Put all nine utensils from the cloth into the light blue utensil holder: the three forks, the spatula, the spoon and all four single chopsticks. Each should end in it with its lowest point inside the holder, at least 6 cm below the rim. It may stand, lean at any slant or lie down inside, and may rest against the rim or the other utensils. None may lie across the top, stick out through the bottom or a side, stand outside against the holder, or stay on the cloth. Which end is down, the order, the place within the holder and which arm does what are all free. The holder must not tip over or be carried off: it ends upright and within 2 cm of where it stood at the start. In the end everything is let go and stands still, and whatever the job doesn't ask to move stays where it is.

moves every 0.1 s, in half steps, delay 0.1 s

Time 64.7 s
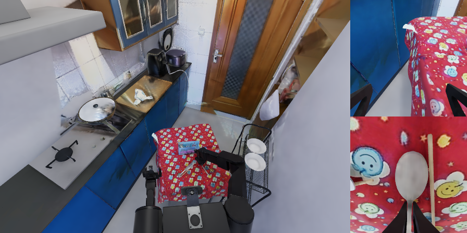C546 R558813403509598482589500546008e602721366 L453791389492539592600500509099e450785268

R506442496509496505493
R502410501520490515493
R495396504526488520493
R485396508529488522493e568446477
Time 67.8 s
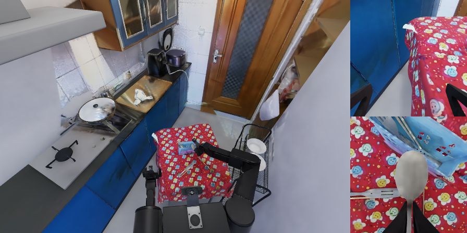C546 R542776418469588536576500565007e618710360 L453791389492539592600500509099e450785268

R459458528528490521493e503516495
R459460528526488520493e500520496
R457460532525490522493
R458460542528490521493
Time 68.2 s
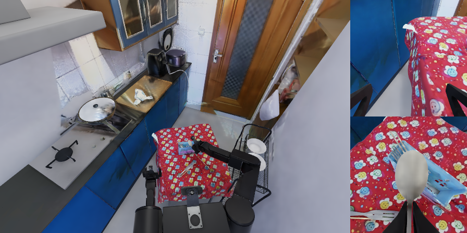C546 R533767423453573550570497571007e619712359 L453791389492539592600500509099e450785268

R457462550528490521493
R455474558524494519493
R448482561523494516493
R461490550515496510493
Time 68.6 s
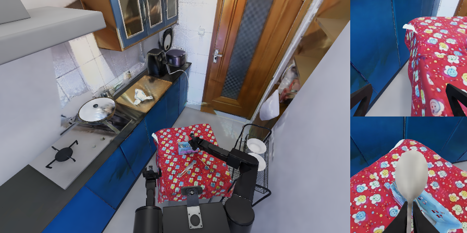C546 R525759432439554558564491576007e615714361 L453791389492539592600500509099e450785268

R470510554512498508493
R467522564516496513493
R471534561511500510493e443534520
R488556537
